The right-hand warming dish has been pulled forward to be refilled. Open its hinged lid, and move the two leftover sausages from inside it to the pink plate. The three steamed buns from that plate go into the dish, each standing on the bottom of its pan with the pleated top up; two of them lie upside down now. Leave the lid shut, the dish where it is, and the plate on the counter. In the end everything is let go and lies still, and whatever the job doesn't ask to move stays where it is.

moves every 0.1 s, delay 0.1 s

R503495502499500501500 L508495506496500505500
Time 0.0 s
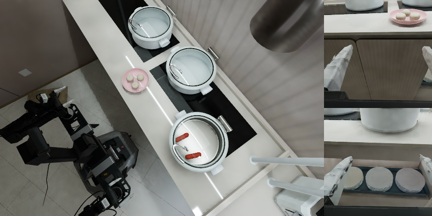C572 R452726213581502558558502419100 L354725348580501560560505420099

R506489505498500503500 L516491512492500510500
R509484508497500505500 L524491518489500515500
R511480509497500505500 L528493520488500516500
R513480509497500504500 L531499522488500515500
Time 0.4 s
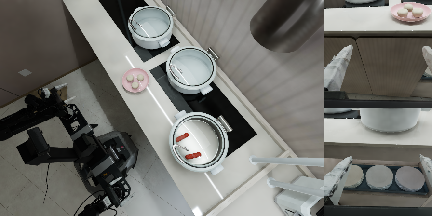C572 R455723215581508558558502419100 L360721353578515560560505420099

R513482510497500504500 L531502523490501513500
R513483512498499503500 L531506523491501512500
R515483512498500503500 L529507525492499511500
R516485512 L532508521492500510500
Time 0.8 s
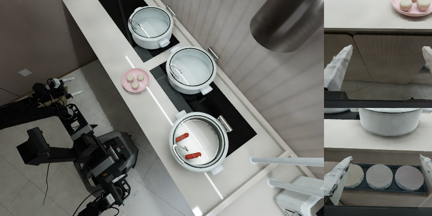C572 R460716218581513558558502419100 L371720361575533557559505420099

R517485513 L533508519492500509500
R517487514 L535508516493501508473
R516488515499499501500 L535509515494501508473
R516488515 L536511512494501508485
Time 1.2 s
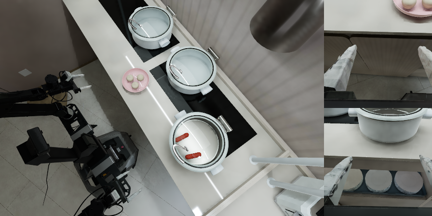C572 R466711223581515557558501418100 L383721368571545555559505420080

R517487514 L536511510494501507500
R517488514501501501500 L537512507494502506500
R518488514 L537512507495501506500
R516488516502501502500 L537512507495501506500
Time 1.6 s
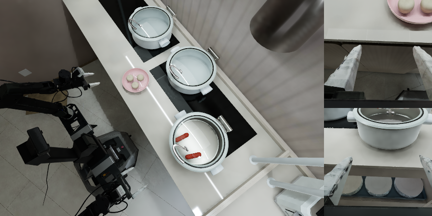C572 R473707228581515556557502418100 L397722372568553552559504419072

R517488515503502503500 L537512506495502506500
R516487516503503503500 L537512506495501506500
R517487516503504503500 L537512506495501506500
R515487518505504503500 L537512506496501506500
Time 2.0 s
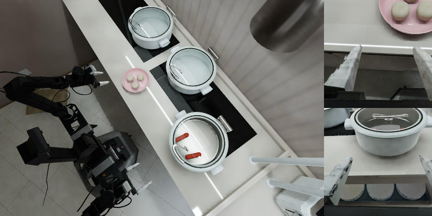C572 R480702232583516553553506415100 L411725375564560548558503419072

R515487517505506503500 L536512507496501506500
R515487518506506504500 L537512506495501505500
R515487518507506504500 L537512506495501505500
R515488517506507504500 L537512506495501506500
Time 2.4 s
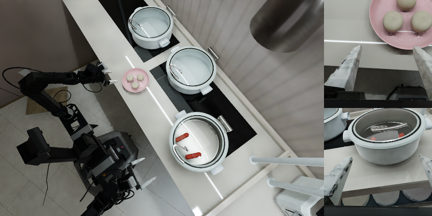C572 R486698238587516546544516411100 L424727378561566545557502418072

R515488518506507505500 L537513506495501506500
R515487518507507505500 L538513507495501505500
R514488517506507504500 L536513506496501505500
R509492512504504503500 L523510503497501504500
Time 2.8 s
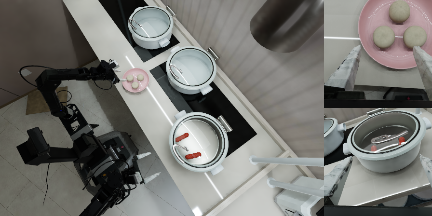C572 R492693243591518537532527409100 L438729381557572541557502418072

R507493511503503502500 L520510502497501503500
R508493510504505502500 L520508502497500503500
R508494511504504503500 L521508502497500503500
R506496509502502503500 L517509501498501503500
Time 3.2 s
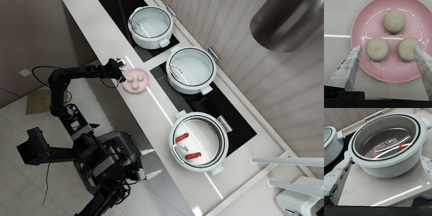C572 R496691246593519532524533409100 L446730382554575538557501418072

R504495507502502501500 L513508502498501502500
R503496506502502501500 L511507501
R503497506 L509506500498501502500
R503497505501501501500 L508506500
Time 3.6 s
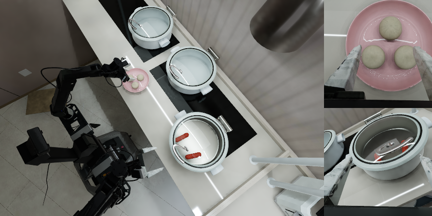C572 R497689248593520529521535409100 L450731383553577537557501418072

R502497504502502501500 L509506500
R502498504 L509507500498500502500
R502499504 L507507499
R501499503 L505506499
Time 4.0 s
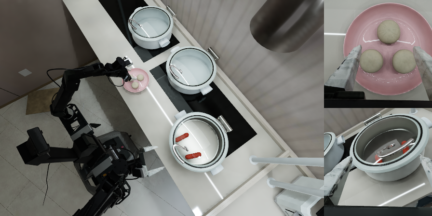C572 R499688249594520528519537409100 L453732384551578536557501418072

R500499502 L502505498
R500499502 L501504497
L501503498
L501503498
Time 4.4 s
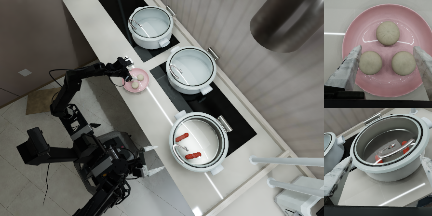C572 R499688249594520528519537409100 L454732384551578536557501418072

L500503498
L500502499
hold
hold
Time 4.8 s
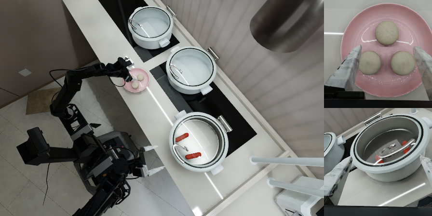C572 R499688250594520528519537409100 L454733384551578535556501417072

hold
R503504500506500503460 L505511503501500499493
R506508500512500505460 L511521505502500498493
R509512498514501505460 L512531507501501499500
R511514497515501506467 L513536507
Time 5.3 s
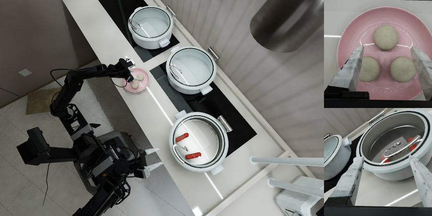C572 R500689251593520531518549415061 L457737385553576536556500417066

R511516497516500506480 L511534508
R512515496516500506492 L509531507
R511515495516500507500 L506522505
R512515495515501507500 L503515504
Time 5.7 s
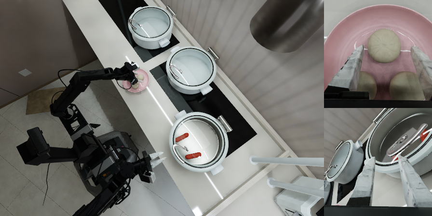C572 R503694251590520538514570430035 L462748386554577536556499417066

R512515496515501506500 L501507503501500500470
R511516497516501506500 L500502502501500499470
R511516496516500506500 L500500501500500500483
R511515496516500506500 L499500501500500500494
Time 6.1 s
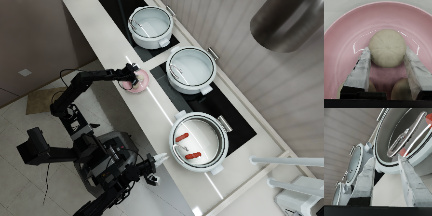C572 R507698251589518543508586449035 L463751387554576536556500417042

R511515495515501507500 L499500501500500500494
R511516496515500507500 L499500501500500500494
R511515496516500506500 L499495500500500500504
R511516495516501506500 L498491500
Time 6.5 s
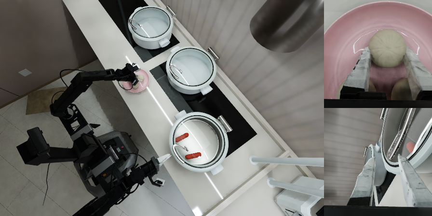C572 R511703250587514548500596472035 L463751387554576536556499417042

R514516498515501506500 L498486498
R518516501514500506500 L498482496501501500500
R521513505508500504500 L501478494501502498500
R522510507 L503477492501503498500
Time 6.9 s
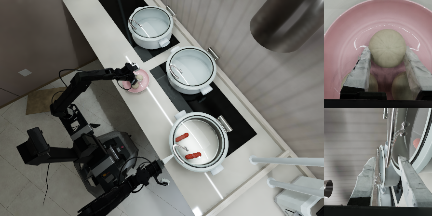C572 R517708251585511551492599493035 L461749386552578535556500417042

R517503507 L504479490501504498500
R512499505 L506480488501504498500
R506498501501501499466 L506483486501504498500
R503499499501501500466 L507484486502505498500
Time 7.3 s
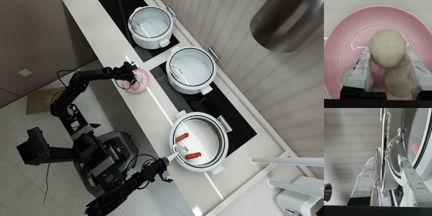C572 R522710254585511551491599493028 L462743383554577533552500415042

R501499498500500500480 L507486484501506498500
R501501498499500500494 L507486484501506498500
R502485498503500495494 L506488485501505498500
R502470498506501491494 L506490486501504498500
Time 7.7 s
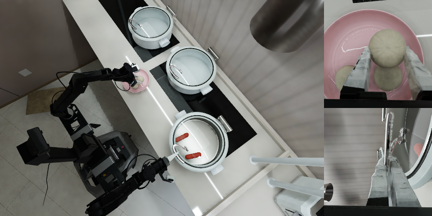C572 R522709254585510551492599494008 L464739377558576530546500411042

R502461499508501488494 L505492488501504499500
R503452500509500487494 L505493486501504499500
R502441499510501485494 L506493484501505499500
R503430499509501485494 L506494482500506499500
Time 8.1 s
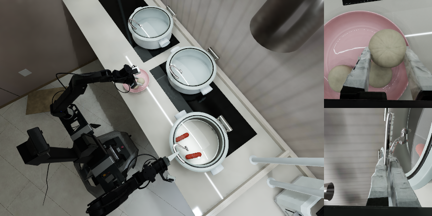C572 R523709255585509551493600495008 L465738373559576527542500409042

R504419500510500485494 L507493482500505498500
R503420500511500483494 L505493489501503498500
R502427498512501481494 L502495494
R503424499512501482494 L503494493501503499500
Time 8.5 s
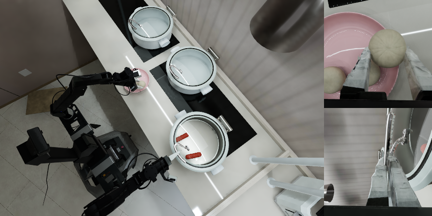C572 R524704255585511551491599493008 L467737367561575524537500407042

R502427499511501483493 L502495494
R504416500512501482493 L504497488500503499500
R502425498511501483493 L503497491
R503418500512500482493 L504496488500503499500
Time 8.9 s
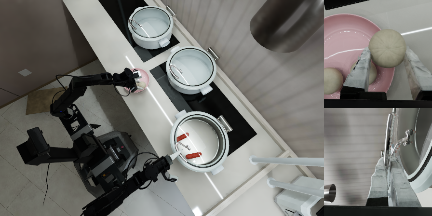C572 R525698256585510551492599494008 L468737365562575522534500406042

R501427498511500483493 L503495492
R503419499512501482493 L504496488501504499500
R501428497511501483493 L503497491501503500500
R503421499511500482493 L504496488500503499500
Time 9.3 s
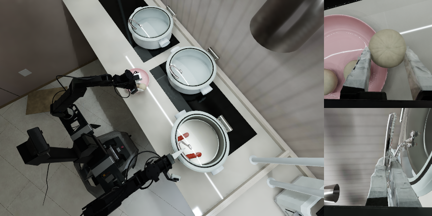C572 R528691257585508551493600495009 L469737361562575520531500405042

R504416500511500483492 L505498486500504499500
R503421499511501483492 L504499489501503499500
R503421499511501483492 L504499488501504499500
R504417500511500483492 L504499485500505500500
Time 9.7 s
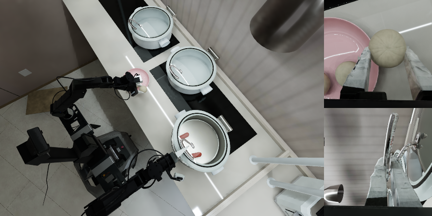C572 R531683259586507551495600496010 L470736357564575518527500404042

R501422499511500483492 L503498489500503499500
R502422498511501483491 L504499488500503499500
R504418500511501483491 L505499486501504499500
R500423499511500483491 L503499488501503500500
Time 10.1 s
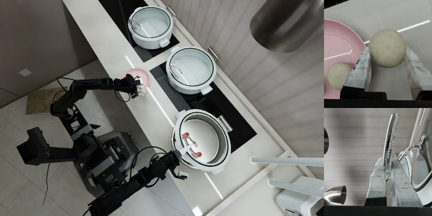C572 R535675262586505551496600496011 L471737353564575515522500403042

R500424498511500483490 L503501487500503500500
R503419499511500483490 L504502486500504500500
R499424497511500483490 L503502489500503500500
R499424497511500483490 L504502487500503500500
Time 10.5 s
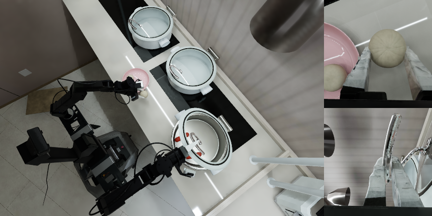C572 R541667265586503551498600498012 L472738348564576512518500402042

R502420499511501483490 L504503486500504500500
R499424497511501483490 L503502488500503499500
R497425497511500483490 L503503488500503499500
R499422498511500483490 L503503487500503500500
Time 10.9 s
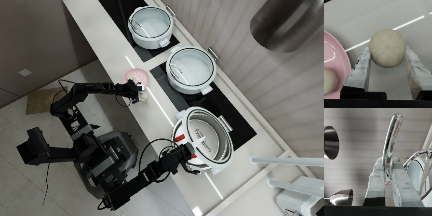C572 R546660268586502551499600498012 L473739344565576509514500401042

R495426495511500482490 L503500489
R489433492511500483490 L504502488501503499500
R484438489511500484490 L504505487501504500500
R486455490508500489490 L504507485500504500500
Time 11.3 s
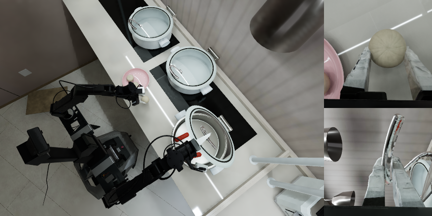C572 R550656270586500551501600499013 L474740340565576507511500401042

R490470492505500493490 L503510486500503500500
R491475493504500494490 L502507490500502500500
R494488495501500498516 L502508490500503500500
R496500497499500502516 L503508491
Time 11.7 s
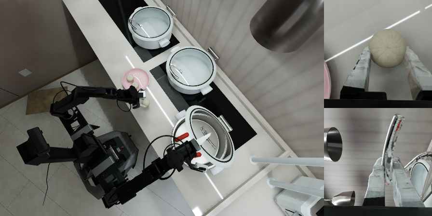C572 R550656270586500551501600499014 L474744336564576505507500400042

R498504497499500503513 L504506492
R493506495 L503508493500502500500
R488501491 L503509495
R485498490 L502509496
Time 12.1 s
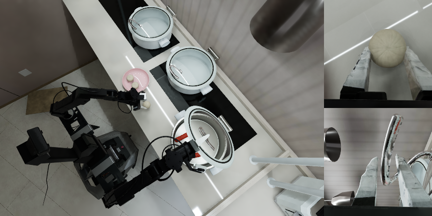C572 R548657269586502551498600498028 L475747333565576503505500400042

R488494492 L502506496
R491498493 L502503497
R492499494 L502502498
R492499494 L502501498
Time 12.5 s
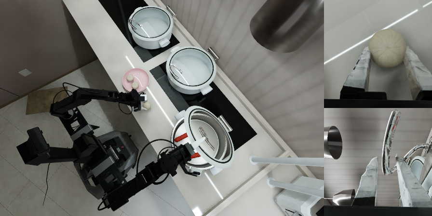C572 R544657266586502551498600498028 L476749333564576503504500400042

R492497494 L501502498
R492497494 L501502498
R492498495 L501502498
R494498496 L502500498
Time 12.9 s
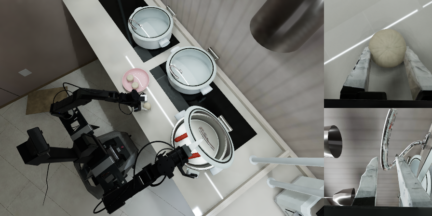C572 R541657265586502551498600498028 L476750332565576503504500400042

R496497497 L502500499
R498498498
R499498498
R499498498
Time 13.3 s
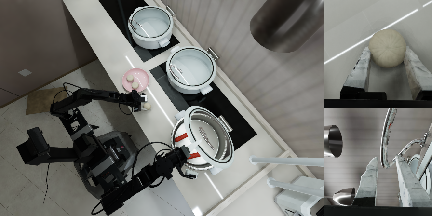C572 R540657264586502551498600498028 L476751332564577503504500400042

R499498499
R499498499
hold
hold
hold
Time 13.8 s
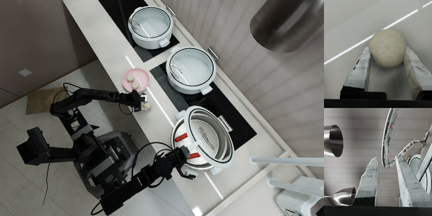C572 R540656264586502551499600499028 L476751332565576502504500400042

hold
R492500495 L500499499500500500524
R485500490 L500500499500500501524
R477500489498499499500 L499500500500500501515
R473502490497498498500
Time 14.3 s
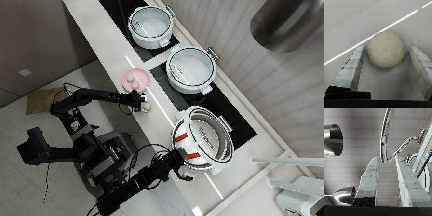C572 R536656262586502551499600498028 L476750332565576502504500400064

R471512500493495496500 L497496501
R471520509490493494500 L495489502
R472526517488490494500 L491484505500501500500
R474528518488490495500 L488478507500502500500
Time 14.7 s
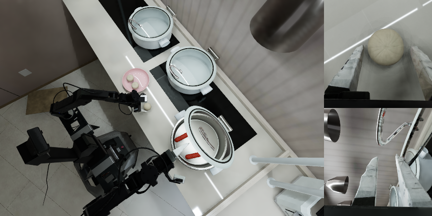C572 R526660262582501557507599488028 L475749332564577502504500400065

R475526518488490494540 L486479511
R474525520488490493540 L485482515499501500500
R475526520488490493531 L484486517499502501500
R475527521488490494512 L485487518
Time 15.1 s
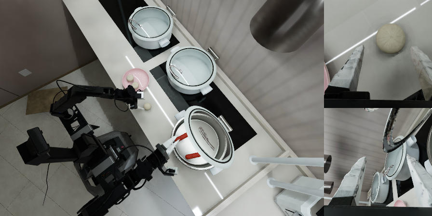C572 R516670269575504566519594473065 L471743335564577500500499400065

R477526521488490494500 L485488518500501501500
R477525522487490493500 L485490518
R478526522487490493500 L485490520500501501500
R478526523488489493500 L485491520500502501500
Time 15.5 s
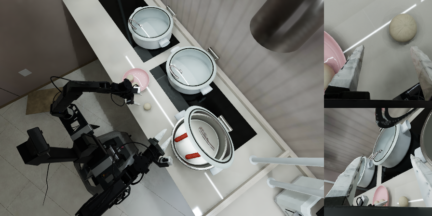C572 R508680276566510574533585460072 L465739341563578498498499400065

R479527523488489493500 L485492520500502501500
R480529523487490494500 L485493521
R480531524487490494500 L486493521500501502500
R480530524487490494500 L486494520
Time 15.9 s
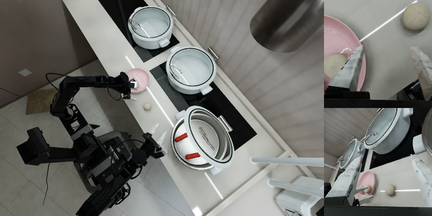C572 R500688284557516581548573452072 L460738349561579496495499400065

R480530525486490494500 L487494521500501501500
R481529525487490494500 L487493521
R481529525487490494500 L487494522500501501500
R482530524487490493500 L487495521
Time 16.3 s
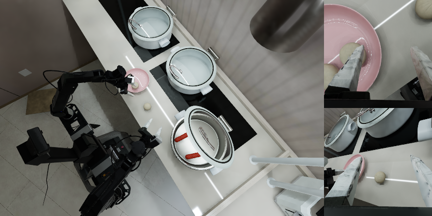C572 R493699293548526584561559447072 L455736356560580495492500400065

R483529525487490493500 L487496521500501501500
R483528525487491493500 L488496522
R484528525487491493500 L488495522500501501500
R483528525487490494500 L488496522
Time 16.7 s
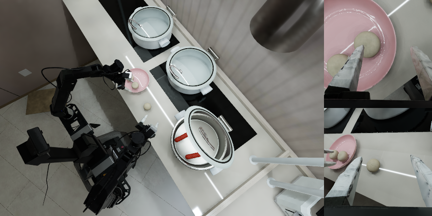C572 R487710302540537584574542447072 L450736364558581494490499401065

R485528526488491494500 L489497522
R485528526488491493500 L488501522500501501500
R485529526488491493500 L488501522
R485529526488491493500 L489500523500500501500
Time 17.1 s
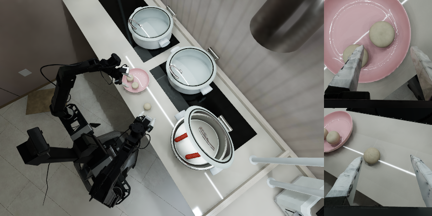C572 R481720311533547582583526451072 L446734372558581493488500401065

R486529526488491493500 L489502522500500502500
R487528525488491494500 L490503521
R492518516493495496500 L494503514
R493515514494496497500 L495504512500501501500
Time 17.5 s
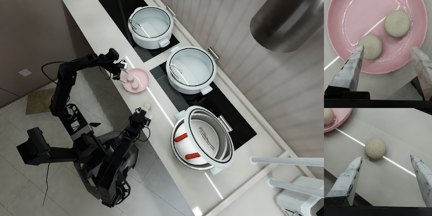C572 R477731319528557577590511459072 L442735379556582493488500401065

R494515514494496496500 L495504512
R493516515494495496500 L495504512
R494516512495496497500 L495504511
R496512509497498498500 L497504507
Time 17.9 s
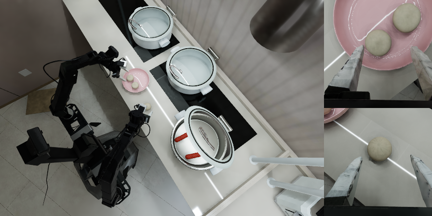C572 R475736324527561574593504463072 L441736383556583493486501401065

R497509508498498499500 L498504505
R497509507497498499500 L499504503
R497509506497498499500 L499503503
R497509506498498498500 L499503503
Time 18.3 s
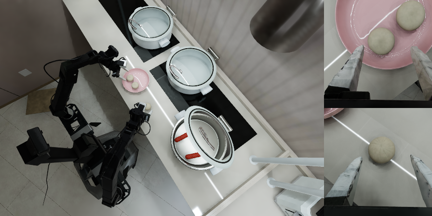C572 R475739326526563573594502465072 L441737384556583493486501401065

R497509506 L499504504
R497508506498499499500 L499504503
R498505504 L499503503
R498502503 L499501502
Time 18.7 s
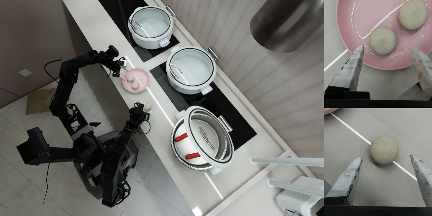C572 R474741327526564572594501466072 L441738385556583493486501401065

R498501501 L499501501
R498502501
R498502501
R498502501
R499502501
hold
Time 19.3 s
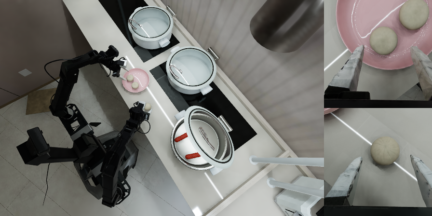C572 R474741328526564572594500466072 L441738386556583493486500401065

hold
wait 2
R502509506 L503510501
R504519511 L507521501
R505525514 L508528500
